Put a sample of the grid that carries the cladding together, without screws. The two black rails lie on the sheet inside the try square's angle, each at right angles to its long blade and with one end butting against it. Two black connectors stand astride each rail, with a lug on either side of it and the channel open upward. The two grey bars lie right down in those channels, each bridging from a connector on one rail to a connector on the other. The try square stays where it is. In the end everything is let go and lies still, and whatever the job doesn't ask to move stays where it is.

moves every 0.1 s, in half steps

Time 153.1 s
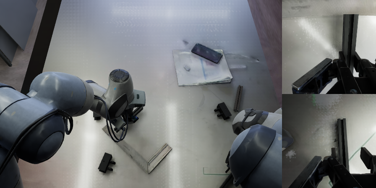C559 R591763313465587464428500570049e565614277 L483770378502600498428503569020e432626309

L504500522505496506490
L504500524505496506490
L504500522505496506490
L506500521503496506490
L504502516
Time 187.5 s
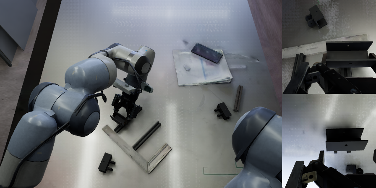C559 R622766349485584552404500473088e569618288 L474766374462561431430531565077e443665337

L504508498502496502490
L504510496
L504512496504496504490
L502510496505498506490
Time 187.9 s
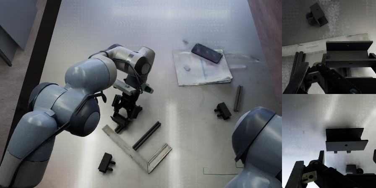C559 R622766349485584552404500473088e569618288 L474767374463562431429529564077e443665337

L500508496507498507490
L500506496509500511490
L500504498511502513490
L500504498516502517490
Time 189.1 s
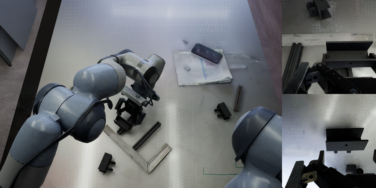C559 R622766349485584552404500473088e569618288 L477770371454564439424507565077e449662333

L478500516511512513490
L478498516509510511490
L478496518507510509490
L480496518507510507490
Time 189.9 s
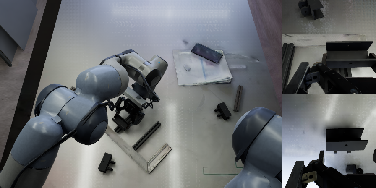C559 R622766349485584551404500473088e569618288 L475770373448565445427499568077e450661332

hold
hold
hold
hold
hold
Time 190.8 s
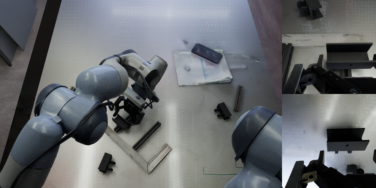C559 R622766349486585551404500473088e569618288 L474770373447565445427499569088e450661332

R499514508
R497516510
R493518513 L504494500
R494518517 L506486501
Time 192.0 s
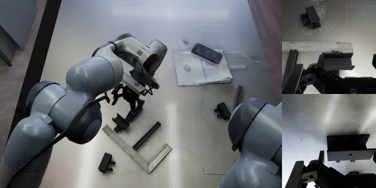C559 R622772351485586550403498474087e570621296 L474753378450568446426499567088e447654330

R495512513 L379460514519466486500
R495512513 L350472511524458481500
R495508511 L334474505530452479500
R495506511 L329472497532450479500
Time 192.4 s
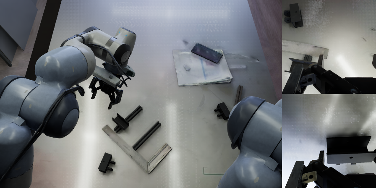C559 R621774351485586549404498474087e570622298 L450748386465578448415496552088e432638325

R497504510 L331470495534450478500
R497502510 L339470496536450480500
R497500508506498497500 L343472502538450482500
R497500508 L346474508538450482500
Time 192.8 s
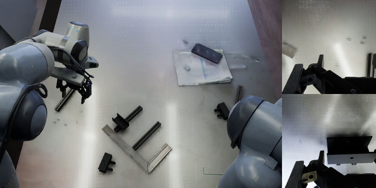C559 R621774352485586550404499474087e570623298 L424745388480588456406494532088e419626315

R497500506 L348476511539450484500
R496500502 L349476517539450486500
L347476521541450488500
L348474525541450490500
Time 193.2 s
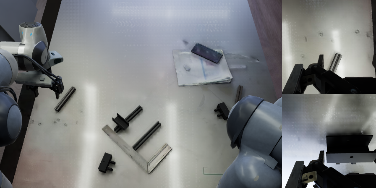C559 R621774353486585551404500473087e570623299 L397742391493596471400495508088e409619305

L352472529539452492500
L356472531540454494500
L380474530534460495500
L400478528530464495500
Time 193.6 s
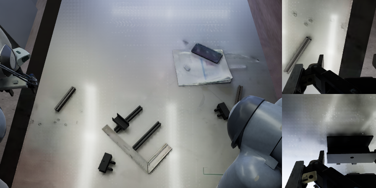C559 R621774353486585551404500473087e570623299 L372739394498599489401496485088e403617299

L434482525522474496500
L458484522518480496500
L486488520512488497500
L500488518508492495500
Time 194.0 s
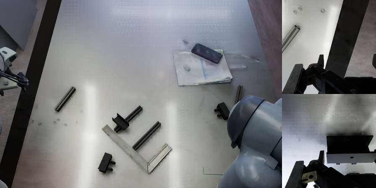C559 R621774353486585551404500473087e570623299 L362738395498600498403497476088e401617298

L508490515506492495500
L507488513506494495500
L507488513506494495500
L507488513506494495500
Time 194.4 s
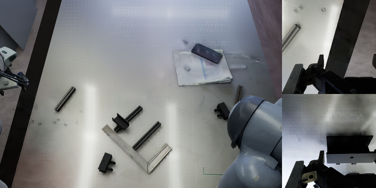C559 R621775353486585551404500473087e570623299 L362738396499600499403498475088e401617298

L507490511504494496500
L505492508
L503496506
L500498504
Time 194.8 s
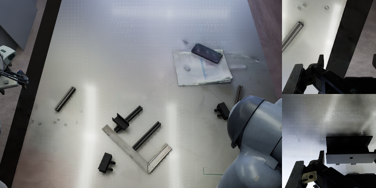C559 R621775352486585551404500473087e570623299 L363737397500600500404500473088e401617297

hold
hold
hold
hold
hold
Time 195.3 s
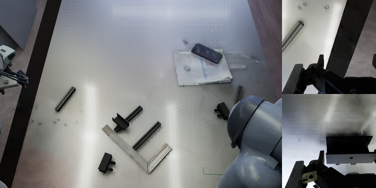C559 R621775352486585551404500473087e570623299 L363736397500600500404500473088e401617297

hold
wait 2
R500498502500500500460
R500498502500500500460
R500498502500500500460
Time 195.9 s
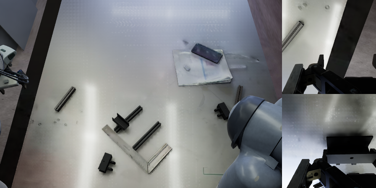C559 R621774353486585551404500473077e570623299 L363736397500600500404500472088e401617297

R500500500500500500460
R500500500500500500460
R500500500500500500460
hold
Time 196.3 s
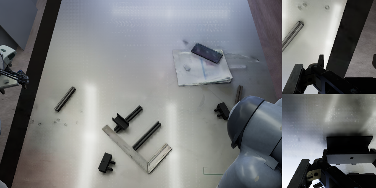C559 R621774353486585551404500473077e570623298 L363737397500600500404500472088e401617298

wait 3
R500496500
R500490500
R500478500
R500464500
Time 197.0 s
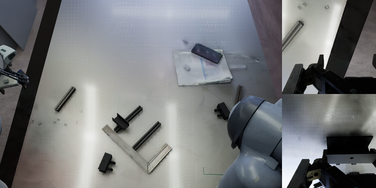C559 R621774353486584552404500473077e570622297 L363737397500600500404500472088e401617298

R500444498
R498426496
R488410501494496501490
R477400508490490499490
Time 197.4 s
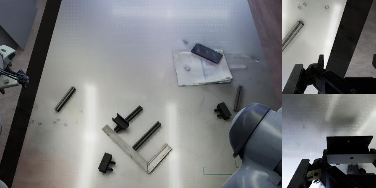C559 R621765353485586549404500471077e569618289 L363737397500600500404500472088e401617298

R456404525479480496490
R440412538473474495490
R419432552463462490490
R404450562456454486490
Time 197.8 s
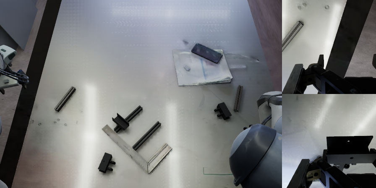C559 R612753359480592533410496456077e565614277 L363737397500600500404500472088e401617298

R390472569450442481490
R385488574443436478490
R387500572443432474490
R392510569443430470490
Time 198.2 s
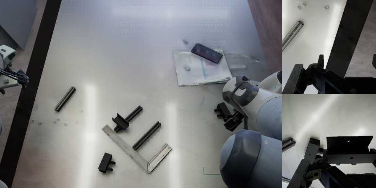C559 R594748367482598507427491433077e561614277 L363737397500600500404500472088e401617298

R398520563446430465490
R401524558450430463490
R401526550456430460490
R400522544460430460490
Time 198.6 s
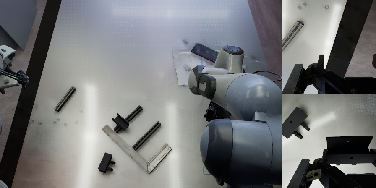C559 R574748374500598481455483412077e555616289 L363737397500600500404500472088e401617298

R397518535466430457490
R396514529470430457490
R393512519477430454490
R393510513481430454490
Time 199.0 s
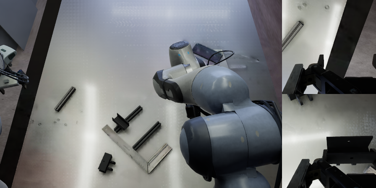C559 R553749376531591473491474404077e545620296 L363737397500600500404500472088e401617298

R390510505487430453490
R389508497491430455490
R386508489499430454490
R386508483503430453490
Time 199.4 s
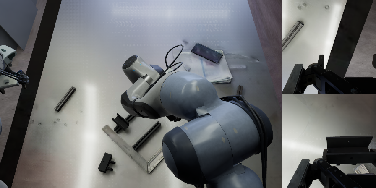C559 R534748374556582487522470407077e536621296 L363737397500600500404500472088e401617298

R382508470510430455490
R381510460513428454490
R387512451520430458490
R390514449524432459490
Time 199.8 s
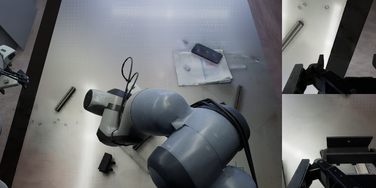C559 R516748368570571512546469417077e528622292 L363737397500600500404500472088e401617298

R405524451525440465490
R417534456523446470490
R439546470520458476490
R454554481518468480490
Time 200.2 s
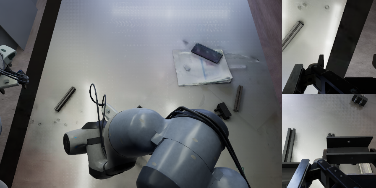C559 R500752358571557542566469431077e520623288 L363737397500600500404500472088e401617298

R474558497515480484490
R486558505511490489490
R493552513507494493490
R494546517506496495490
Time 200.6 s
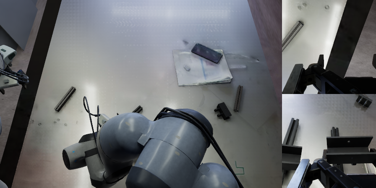C559 R499758356571552548568468434077e514627290 L363737397500600500404500472088e401617298

R490538517506498497490
R490534517506498497490
R490528517
R490526517506498499490
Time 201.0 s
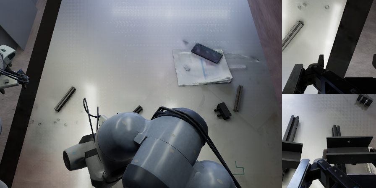C559 R499761356571552548568468434077e513628291 L363737397500600500404500472088e401617298

R490522517
R492520517
R491518515
R491518515
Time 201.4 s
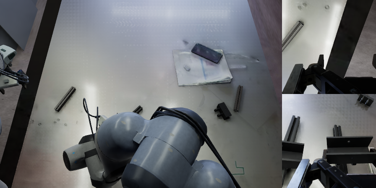C559 R499761357571551548568469434077e512629292 L363737397500600500404500472088e401617298

R493518513
R495514509
R497508506
hold
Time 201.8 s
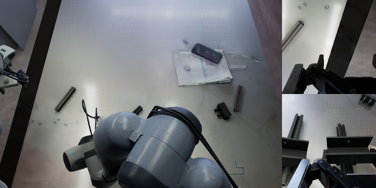C559 R498764358571550550568469434077e510631293 L363737397500600500404500472088e401617298

R500496502
R502494500
R504494500
R506494497
R506494497
R504494498
R504494498
R504494498
R504494498
R506496495
R506500495498498500490
R507504493
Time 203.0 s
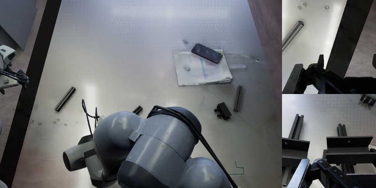C559 R498764358571550549568470433077e510631294 L363737397500600500404500472088e401617298

R507508491
R507510491
R507510491
R505510491
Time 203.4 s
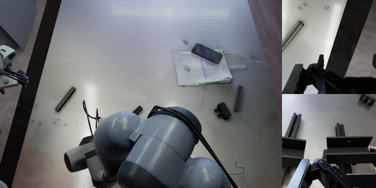C559 R499764358571550549568468434077e510631294 L363737397500600500404500472088e401617298

R503510492
R503510492
R501510494
R501508494
